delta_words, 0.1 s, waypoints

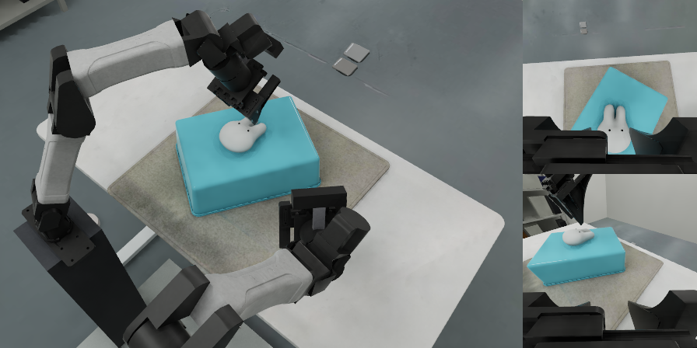R 91 835 461, -9 44 89, 100 1 10, 74. L -43 753 690, 33 88 35, 72 1 -69, 74. Camera 932, 0 82 57, 100 0 0

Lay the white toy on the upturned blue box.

R right 0 tipaway 0 L left 26 up 14 near 4 cw 1 close 1
